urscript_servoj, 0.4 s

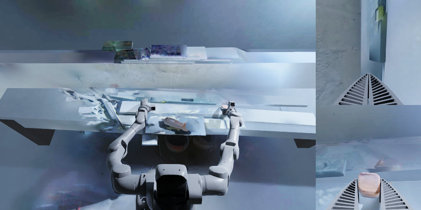R joints -13 -30 1 -44 9 -36 20, 744 -538 60, 73 -8 -68, -11 -99 0, 51. L joints 8 28 58 -71 34 31 -23, 807 176 96, 83 -3 -56, -56 2 -83, 0. Camera -145 35 1451, 55 2 -83, 1 -100 -2
servoj([-0.2221, -0.5187, 0.0192, -0.7611, 0.1570, -0.6344, 0.3509]) # right
rq_move(146) # right
servoj([0.1415, 0.4875, 1.0079, -1.2308, 0.6021, 0.5438, -0.3993]) # left
rq_move(255) # left

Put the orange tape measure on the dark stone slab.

servoj([-0.4246, -0.5559, 0.0692, -1.1969, 0.2119, -0.8684, 0.3785]) # right
rq_move(168) # right
